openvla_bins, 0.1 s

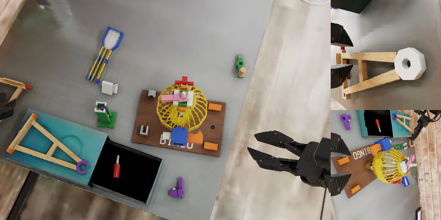R 224 86 852, -70 -22 68, 53 -80 29, 34. L -476 -27 1048, 34 -39 85, -88 -44 15, 35. Camera 1013, 0 -33 -94

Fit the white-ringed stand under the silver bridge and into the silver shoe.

128 128 128 128 128 128 80 129 128 129 128 128 128 82
